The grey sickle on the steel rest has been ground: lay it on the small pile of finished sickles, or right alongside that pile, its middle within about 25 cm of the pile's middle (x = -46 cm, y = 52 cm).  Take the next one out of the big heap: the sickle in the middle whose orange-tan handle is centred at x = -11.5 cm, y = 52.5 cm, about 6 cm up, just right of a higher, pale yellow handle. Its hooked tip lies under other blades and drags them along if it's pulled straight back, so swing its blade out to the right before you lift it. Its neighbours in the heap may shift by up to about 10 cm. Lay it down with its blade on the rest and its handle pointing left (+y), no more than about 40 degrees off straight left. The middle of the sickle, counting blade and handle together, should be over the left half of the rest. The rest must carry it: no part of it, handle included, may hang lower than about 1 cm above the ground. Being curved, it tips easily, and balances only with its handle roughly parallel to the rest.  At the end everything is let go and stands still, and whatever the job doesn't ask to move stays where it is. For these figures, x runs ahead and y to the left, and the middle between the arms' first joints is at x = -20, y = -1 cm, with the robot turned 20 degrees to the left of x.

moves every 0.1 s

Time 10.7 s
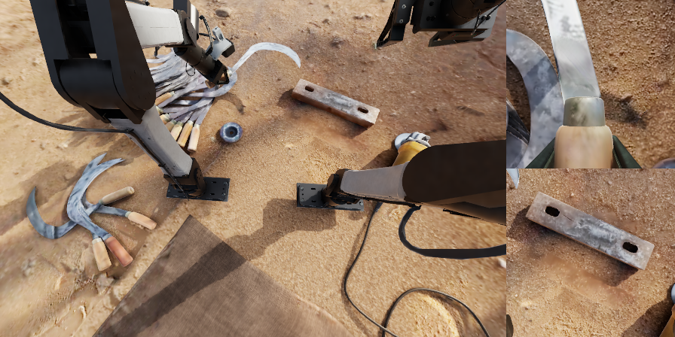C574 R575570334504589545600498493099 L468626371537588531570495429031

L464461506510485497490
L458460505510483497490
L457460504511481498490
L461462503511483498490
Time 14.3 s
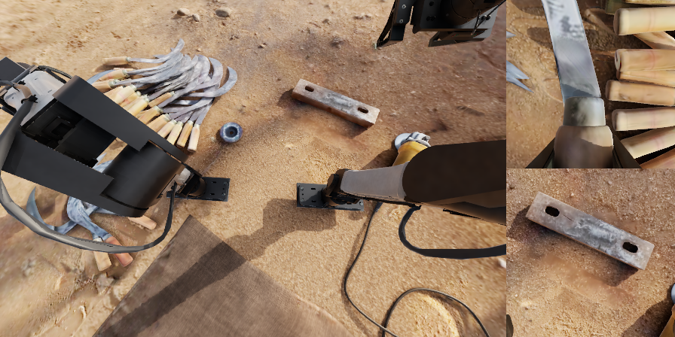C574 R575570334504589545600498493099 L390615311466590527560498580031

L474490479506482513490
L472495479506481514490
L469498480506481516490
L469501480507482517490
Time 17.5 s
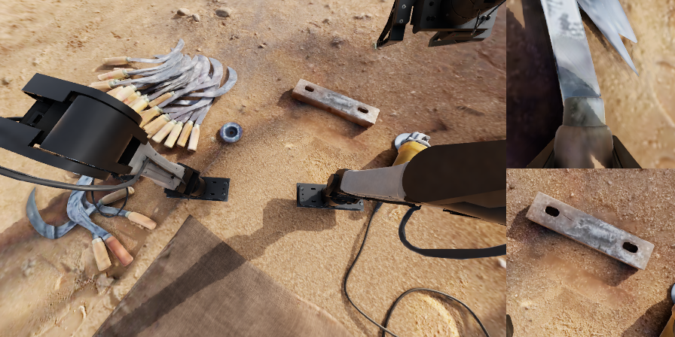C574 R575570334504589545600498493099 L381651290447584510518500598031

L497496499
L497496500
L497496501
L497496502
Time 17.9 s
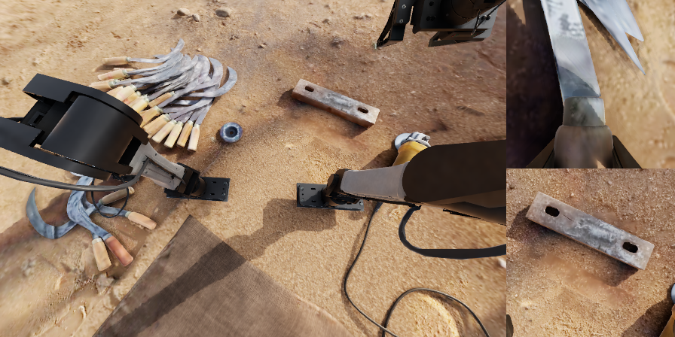C574 R575570334504589545600498493099 L381652289447584508517502599031

L497496503
L496496503
L496497503
L496497503
L496497503501501501520
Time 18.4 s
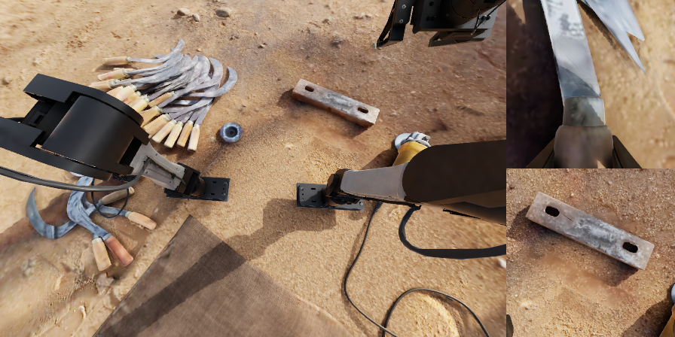C574 R575570334504589545600498493099 L381651289446584508517502599031

L496497503501501501520
L497497503501501501518
L502502501
L507507500500501496500
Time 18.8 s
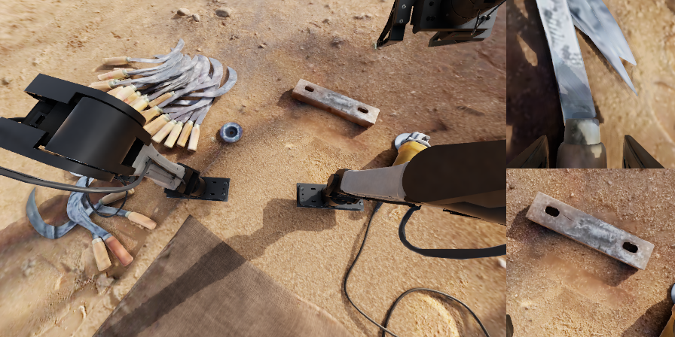C574 R575570334504589545600498493099 L378649290442581509517501599049

L508508499499501495500
L508498499499501495500
L507488499499501495500
L506472502499505497500
L506462504499510499500
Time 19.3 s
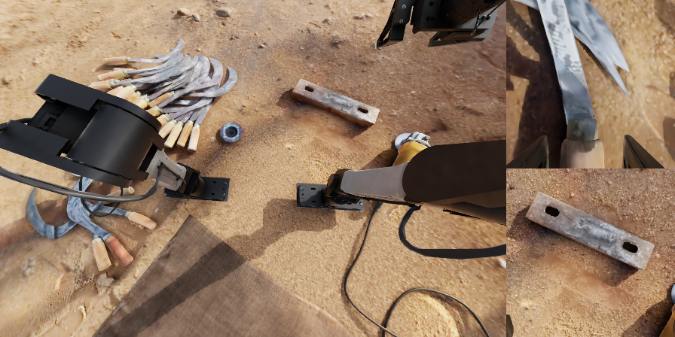C574 R575570334504589545600498493099 L378644291443581510518501598049

L510463506497516498500
L514470506495520496500
L517477509494524494500
L518480511494527494500
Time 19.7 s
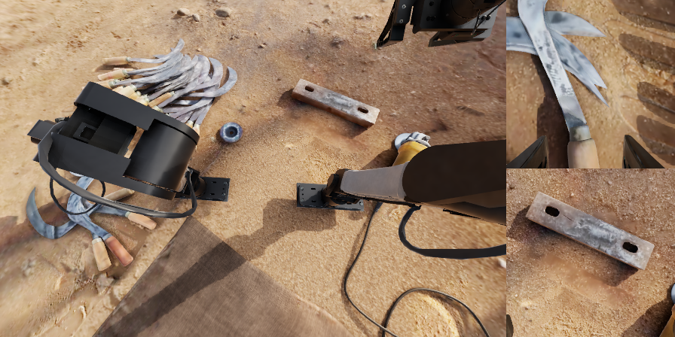C574 R575570334504589545600498493099 L377629293442579518535504594049

L517482515494529495500
L516483517495530497500
L516487520495531498500
L516489522496531498500
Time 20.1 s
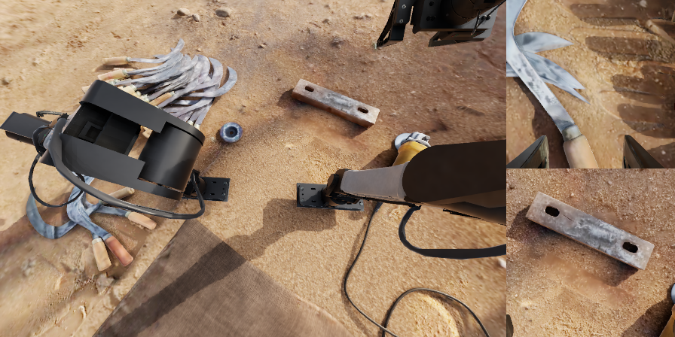C574 R575570334504589545600498493099 L379622298449581529559508581049

L516491524496531499500
L515492526497531499500
L515495527497531499500
L515496528497531499500
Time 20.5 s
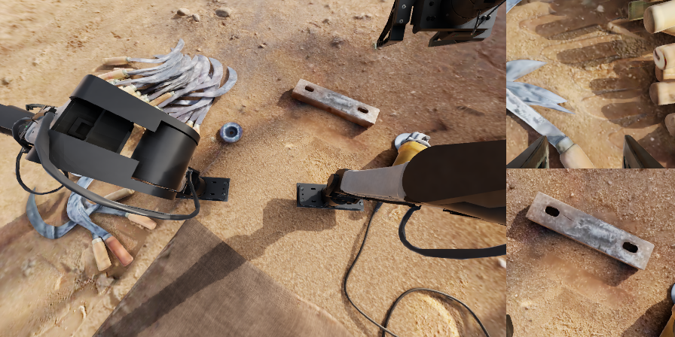C574 R575570334504589545600498493099 L381619303457581538578512562049

L515495528497531500500
L515495528497531500500
L516497529497531500500
L516499529497531499500
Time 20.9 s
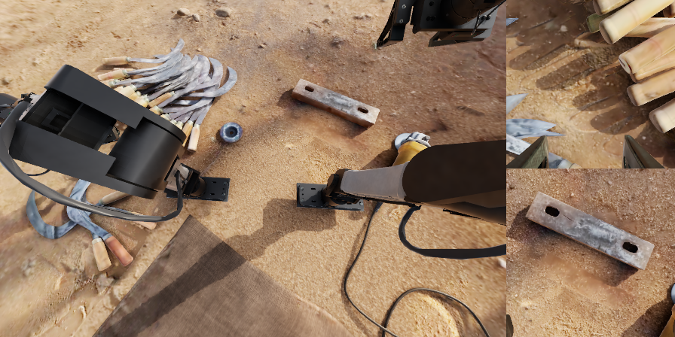C574 R575570334504589545600498493099 L383616311467582546591516537049

L517502530498531499500
L517503530498530499500
L518504530498530499500
L518504530498530499500
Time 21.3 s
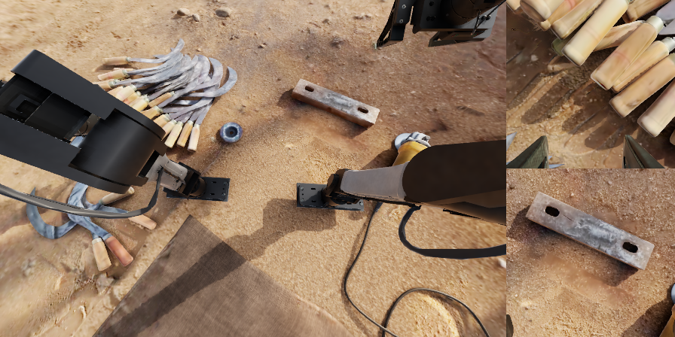C574 R575570334504589545600498493099 L385617320479584550598519510049

L518505530498530499500
L518506530498530499500
L519507529498531499500
L519508528498530499500
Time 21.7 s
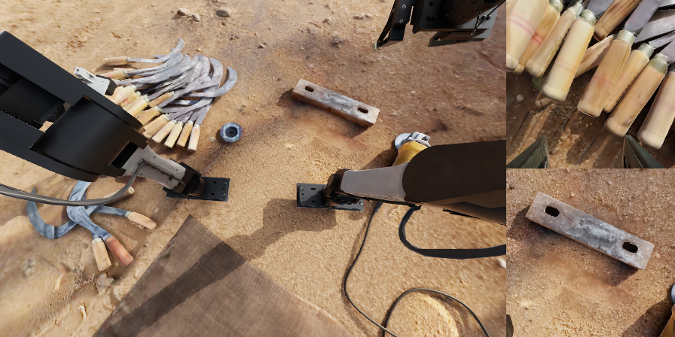C574 R575570334504589545600498493099 L386618329491585552596521482049

L519509526498529498500
L519510523498526498500
L518510518498522497500
L517510514499518497500
